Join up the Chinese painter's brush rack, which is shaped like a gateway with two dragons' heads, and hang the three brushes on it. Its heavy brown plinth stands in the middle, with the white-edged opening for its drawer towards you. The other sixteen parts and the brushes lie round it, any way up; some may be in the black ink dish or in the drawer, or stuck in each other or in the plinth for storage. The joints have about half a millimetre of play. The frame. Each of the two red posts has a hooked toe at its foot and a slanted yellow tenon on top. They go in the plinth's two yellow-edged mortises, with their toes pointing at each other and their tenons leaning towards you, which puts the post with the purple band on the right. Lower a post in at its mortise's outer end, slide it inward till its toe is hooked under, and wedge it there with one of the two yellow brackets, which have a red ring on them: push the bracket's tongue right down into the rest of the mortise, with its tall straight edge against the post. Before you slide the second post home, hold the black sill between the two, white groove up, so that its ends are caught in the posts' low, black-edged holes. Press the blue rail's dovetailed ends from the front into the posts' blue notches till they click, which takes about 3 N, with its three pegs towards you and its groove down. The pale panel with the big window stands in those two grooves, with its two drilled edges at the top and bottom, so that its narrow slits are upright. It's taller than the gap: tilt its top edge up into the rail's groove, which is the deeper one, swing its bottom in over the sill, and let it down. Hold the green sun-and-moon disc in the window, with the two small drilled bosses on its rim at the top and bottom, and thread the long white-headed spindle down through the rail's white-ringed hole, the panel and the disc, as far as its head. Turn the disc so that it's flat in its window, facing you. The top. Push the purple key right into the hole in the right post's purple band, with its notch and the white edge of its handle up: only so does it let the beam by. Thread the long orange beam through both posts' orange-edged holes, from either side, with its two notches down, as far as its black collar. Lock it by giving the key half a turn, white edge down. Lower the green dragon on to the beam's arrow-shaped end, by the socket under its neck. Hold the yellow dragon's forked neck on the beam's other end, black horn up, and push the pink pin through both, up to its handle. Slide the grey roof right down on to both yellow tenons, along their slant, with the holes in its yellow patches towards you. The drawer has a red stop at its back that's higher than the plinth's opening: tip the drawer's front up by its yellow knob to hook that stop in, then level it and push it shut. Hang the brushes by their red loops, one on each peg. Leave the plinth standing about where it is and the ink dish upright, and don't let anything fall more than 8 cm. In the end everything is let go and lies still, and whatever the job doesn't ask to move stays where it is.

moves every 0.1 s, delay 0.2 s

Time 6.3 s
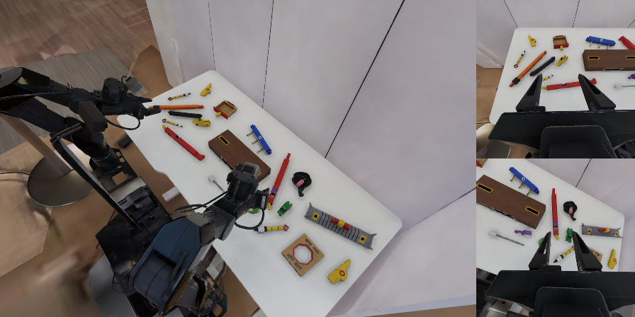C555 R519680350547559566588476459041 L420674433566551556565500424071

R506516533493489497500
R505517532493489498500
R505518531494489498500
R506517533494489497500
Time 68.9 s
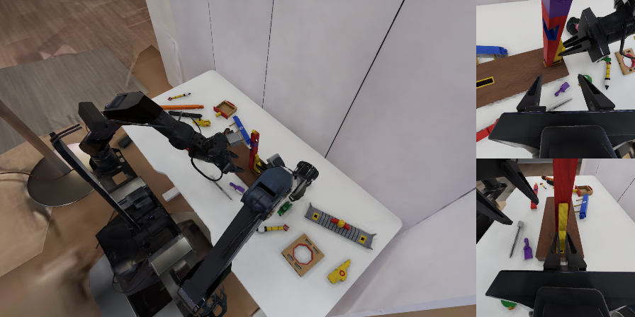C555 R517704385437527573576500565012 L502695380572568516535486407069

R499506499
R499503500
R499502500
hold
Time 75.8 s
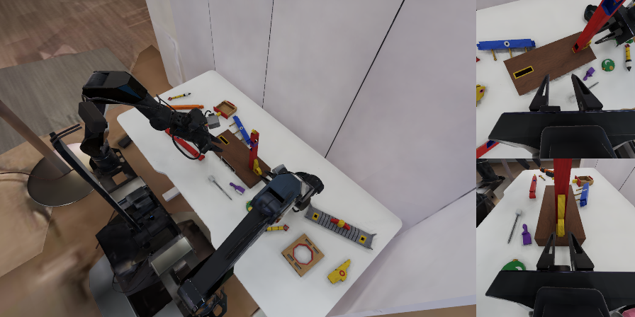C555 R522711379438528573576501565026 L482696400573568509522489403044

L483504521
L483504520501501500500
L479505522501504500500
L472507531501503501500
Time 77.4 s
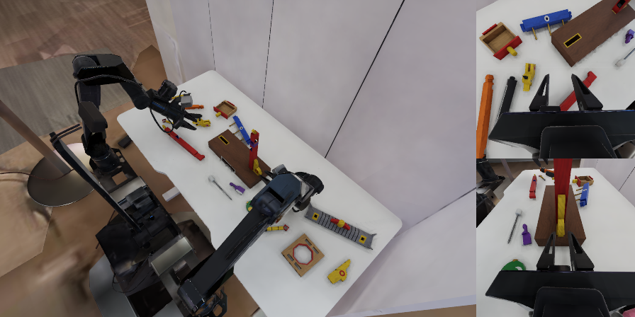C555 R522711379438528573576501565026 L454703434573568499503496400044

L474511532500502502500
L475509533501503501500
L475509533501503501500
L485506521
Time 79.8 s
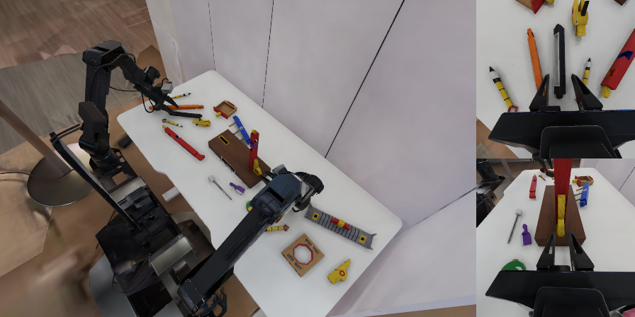C555 R522711379438528573576501565026 L425718471569571490486500401044

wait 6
L505506498500501501500
L508511497
L509512496500501502500
L509510496
L507508497
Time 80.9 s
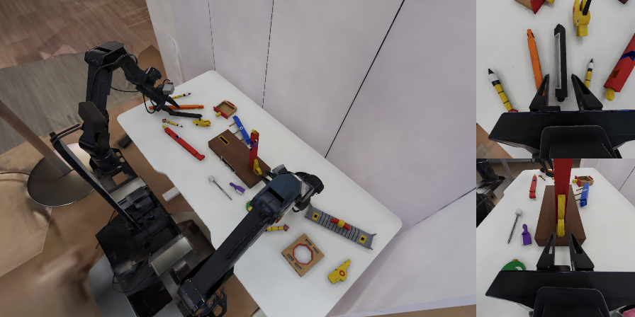C555 R522711379438528573576501565026 L427720471569571490485501401044

L506508497
L505507498
L506507498
L506507498
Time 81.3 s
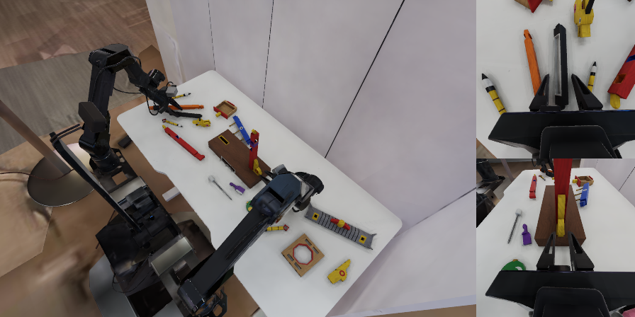C555 R522711379438528573576501565026 L430723471569572490484501401044

L504506498
L502504498499500501460
L500502498499500501460
L500501499500500501470
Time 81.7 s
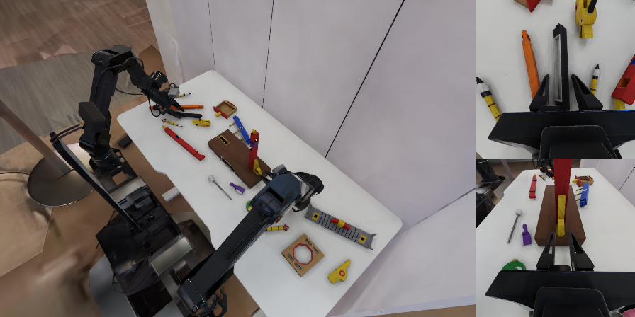C555 R522711379438528573576501565026 L431724470569572489484501401030

L500501499500499501476
L501501499500499501476
L500500499500500501476
hold
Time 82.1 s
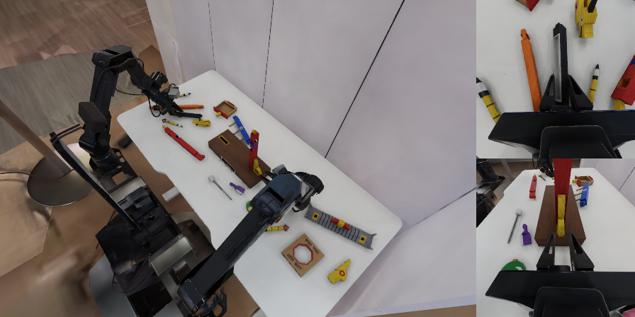C555 R522711379438528573576501565026 L431724470569572490485500401024

hold
hold
hold
R501482496498503504516 L501487501
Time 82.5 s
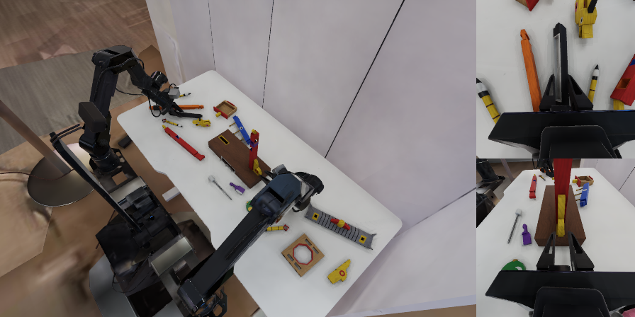C555 R522711379438528573576501565026 L431724470569572489485500401024

R502463491497507508516 L502473501501501500490
R499460494498509509509 L511465496505505499490
R495470496498509509500 L521463493508509498490
R492485497498506507500 L521472491507509498490
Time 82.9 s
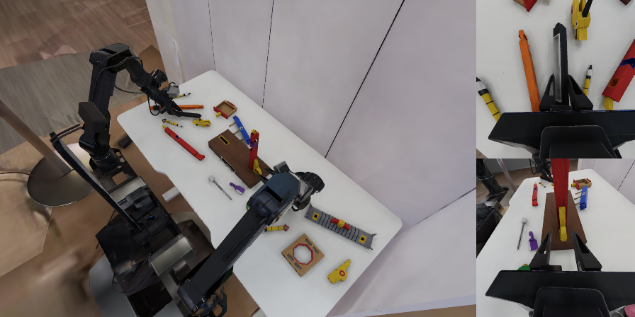C555 R522701378441525577580512558041 L432718469567574488483499401025

R491491497497506508500 L522476488507509498490
R493491499496508509500 L524477484508510499490
R492491500497507507500 L525476483509511499490
R491491500498507507500 L527477481509512498490
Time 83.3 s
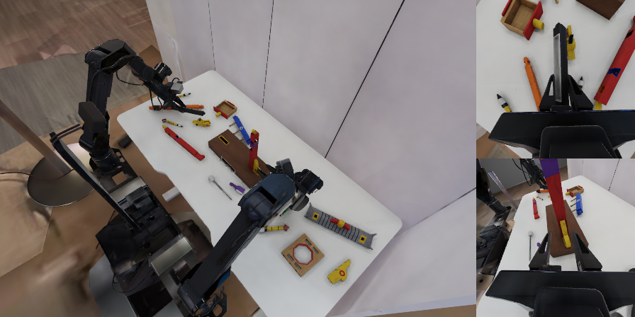C555 R520696377447521582584527548041 L439710464564575487472507404025

R490493500497508509500 L527479479509513497490
R490494500497507508500 L524482480508512497490
R490495501497507508500 L524484479509511497490
R490494502497508509500 L526485477509512497490
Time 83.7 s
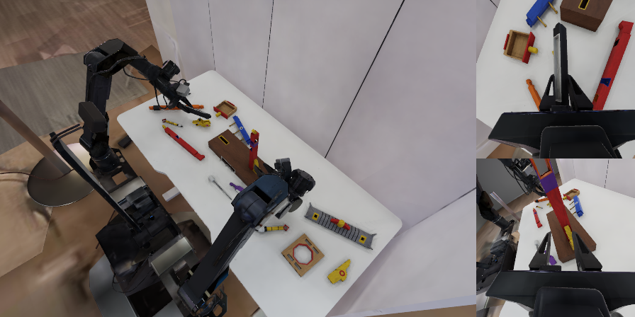C555 R517693378453519586584539537041 L448704456563576485457518412025

R490495501498507508500 L524486477508511496490
R490496501497507508500 L523488476508511496490
R490496501496508510500 L523489473509512496490
R490496502497506508500 L520491474507511497490
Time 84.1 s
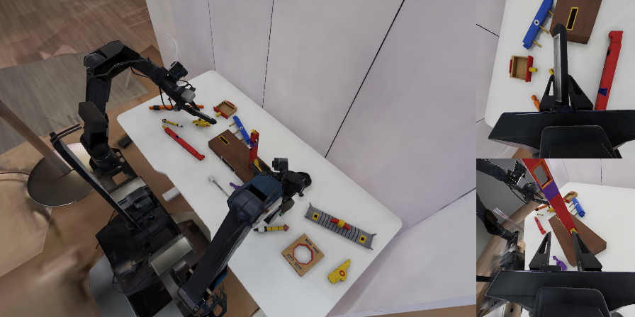C555 R514691379461518590582552525041 L456700448562577485446528421025

R490496502497506508500 L519493471507512496490
R491496502496508510500 L520495469508512496490
R490496502497507508500 L518496470507511496490
R490497502497507508500 L517499468507512496490
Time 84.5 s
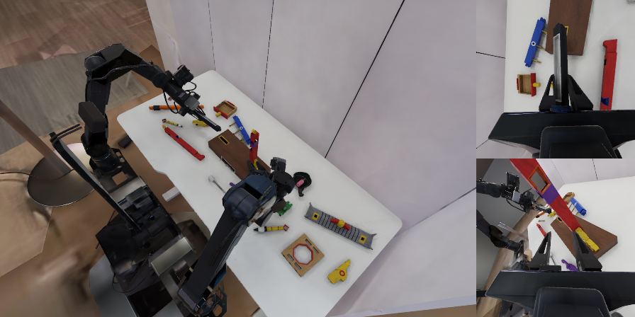C555 R511690380469518593576564513041 L464698437562577484436538433025

R490497503496508509500 L516501467507512496490
R490497503497507508500 L515501468506511496490
R489496503497506508500 L514504467506511495490
R490498503497507510500 L513508466506511495490
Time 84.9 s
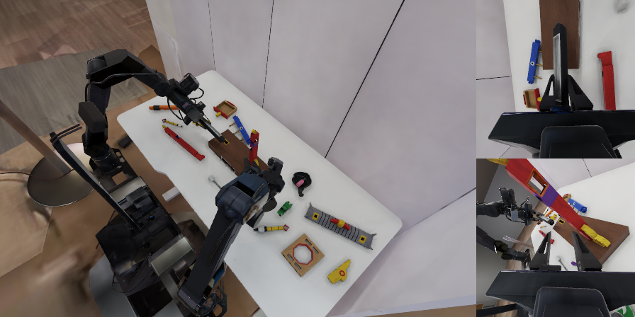C555 R508688381477519595568573502041 L470699425562576482429546447025

R490497503497507509500 L511509466506511496490
R488498503496508510500 L506506479503507498490
R486498504495510513500 L502502492501503499490
R484498505494510514500
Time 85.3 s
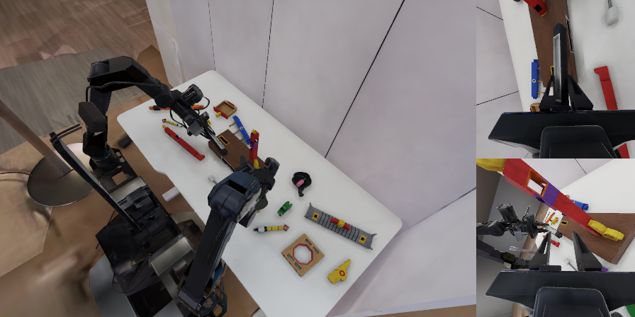C555 R505688382486522597557582490041 L474702414563575480425553460025

R483498505494510513500 L502498500
R484497506495510513500 L502498500
R484497506496510513500 L501498500
R485498506495510513500
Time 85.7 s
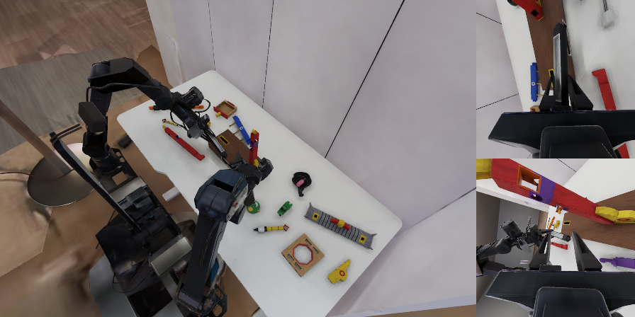C555 R500687384497528596536590475041 L474702414563575481425553460024

R484497507495510513500
R484497508495510513500
R484497509496510513500
R484498508496510513500
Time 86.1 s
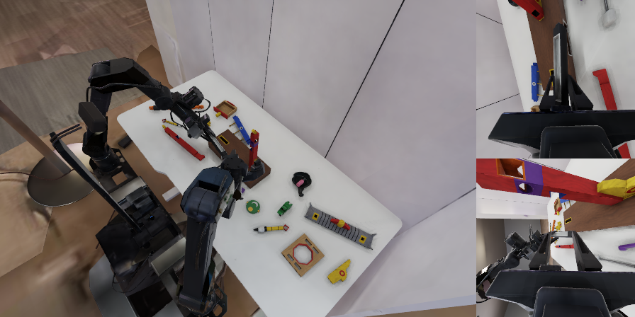C555 R495688386506536593512592463041 L474701414564575481425554460024

R484498508495510513500
R484498509495510514500
R485497510496510513500
R485499510495511513500
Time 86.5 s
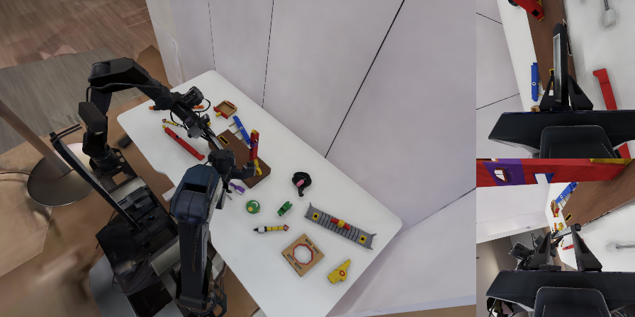C555 R489689388513545588487589456041 L474702414564575481425553460024

R485501510495511513500
R485501511495510513500
R485503511495510513500
R486504513495511513500
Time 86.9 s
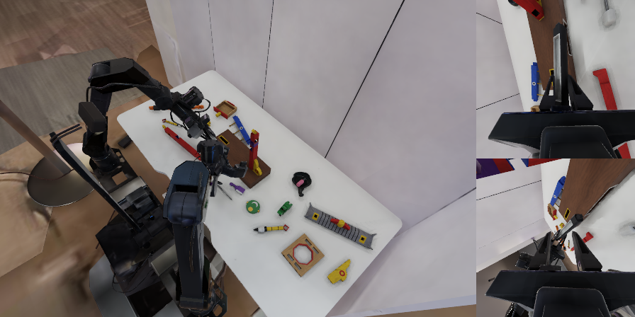C555 R484689391517554582463581454041 L474702414564575481425553460024

R486507513494510514500
R486508514494510514500
R488507514495510512500
R492505511497506507500
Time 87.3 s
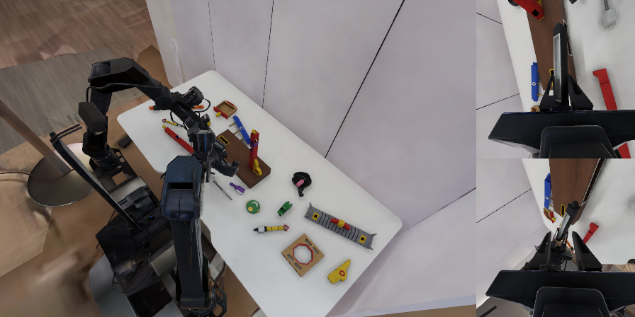C555 R479691395518564575440567457041 L474702414564575481425553460024

R495506509498503504500
R498506508498503503500
R498507508498502503500
R498507507499502503500
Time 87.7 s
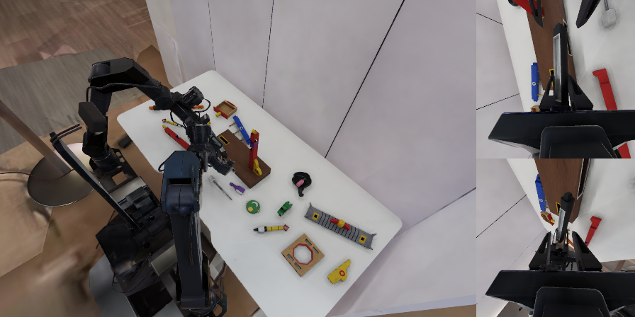C555 R477693399517568571432560459041 L474702414564575481425553460024

R499506507499502503500
R498507506499502502500
R498506507499502502500
R498504504
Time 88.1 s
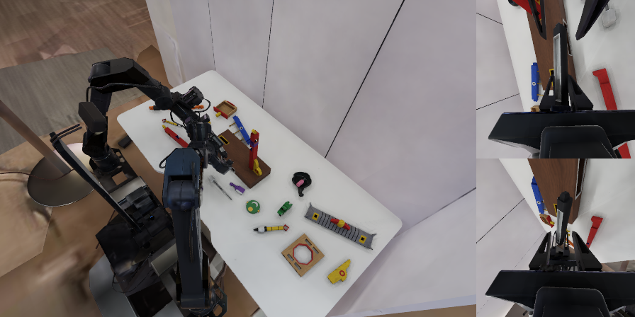C555 R477695401517570570428557460041 L474702414564575481425553460024

R499502503
hold
hold
hold
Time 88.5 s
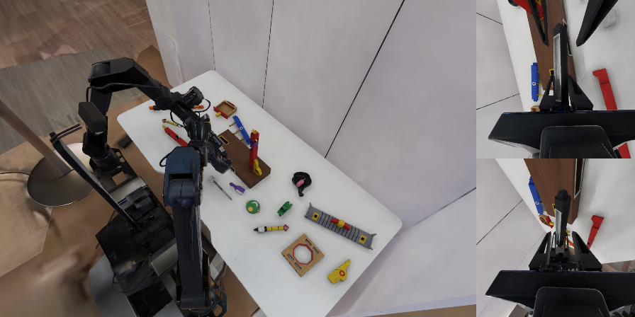C555 R476696402517570569427556461041 L474702414564575481425553460024

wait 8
R504505504501500501500
R507509508501501501500
R508511508501502501500
R507509507
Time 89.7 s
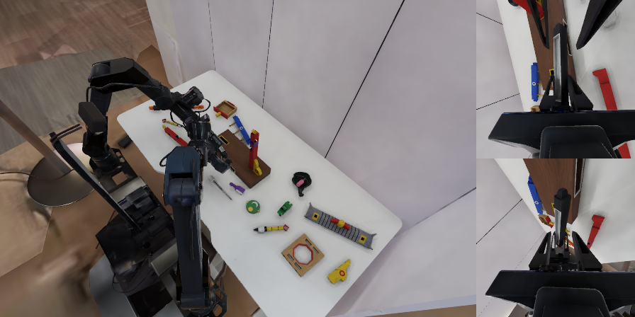C555 R476698403516570569427556460041 L474702414564575481425553460024

R506506506
R505505506
R504505506
R504505506
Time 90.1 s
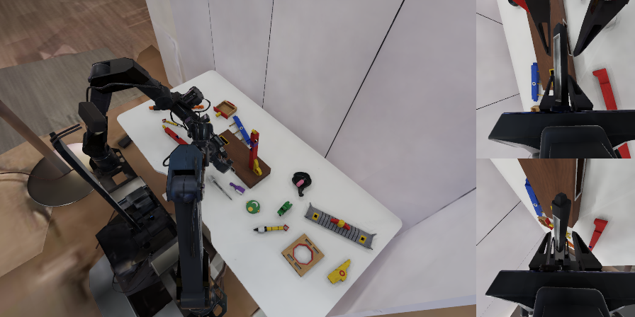C555 R477701406517570569426556462041 L474702414564575481425553460024

R504505506
R504504504
R504502502500499500460
R503500501500499500460
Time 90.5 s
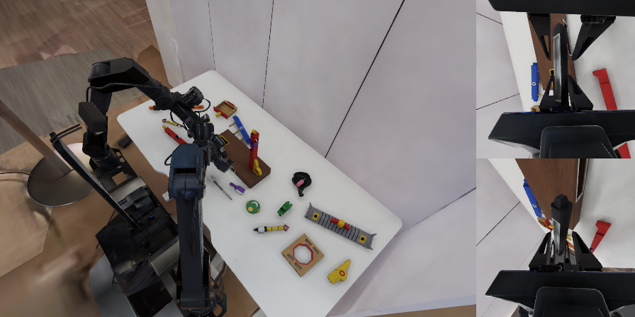C555 R477703408517570569426555462041 L474702414564575481425553460024

R503499501500500500473
R502499501500500500476
R502499500501500500476
R502499500501500500476
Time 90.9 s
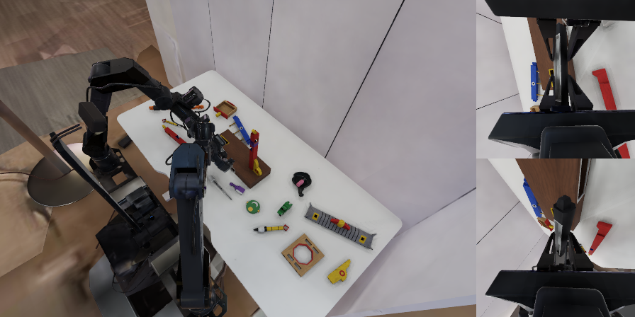C555 R478703408516570569427556461025 L474702414564575481425553460024

hold
hold
hold
hold
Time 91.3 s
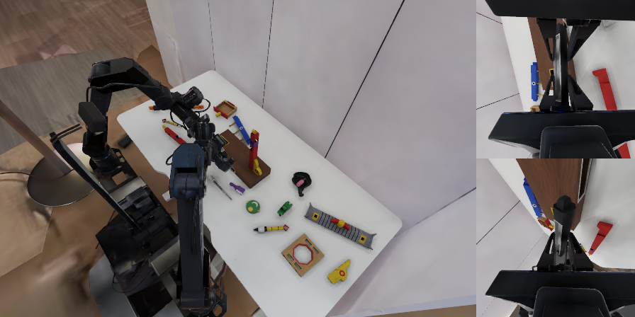C555 R478703408516570570427556461025 L474702414564575481426553460024

L500500500499500500514
L500500500499500500514
L500500499500500500512
hold
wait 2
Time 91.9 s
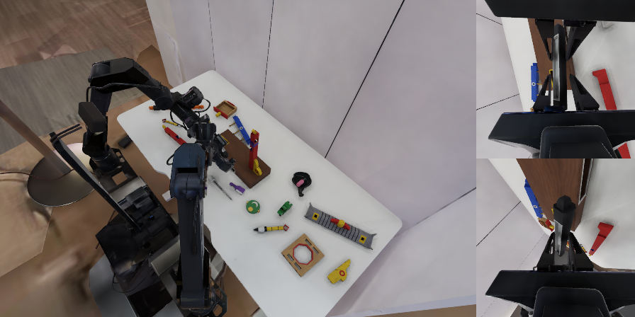C555 R478703408516570570426556461025 L474702414564574480425553460037

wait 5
L492491503
L484481505499500500500
L480474507
L480474508
L480476507
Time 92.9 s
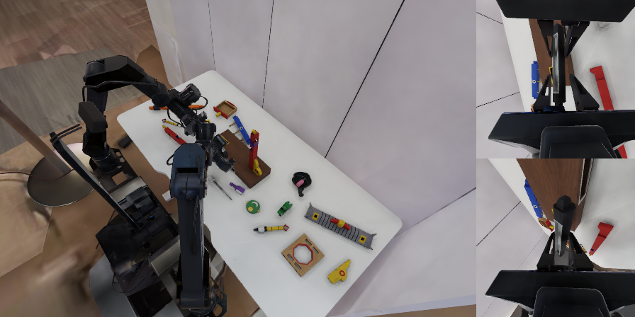C555 R478703408516570570426556461025 L470696416564574480426553460037

L481476507
L489484504
L497492502
L500497500
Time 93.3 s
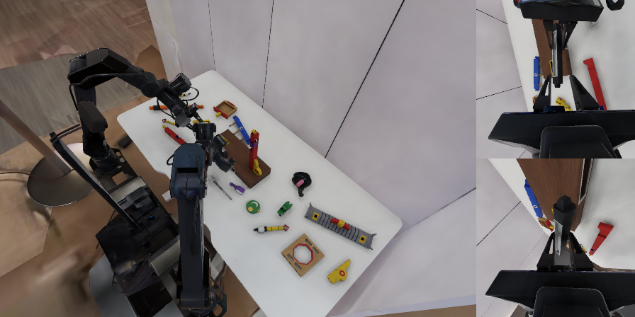C555 R478703408516570570426556461025 L463688418564575480426553459037

hold
hold
R503495495499500498490 L494499501497500500500
R506490489499500496490 L489499504494499502500
R513494483498499491490 L481508509488497503500
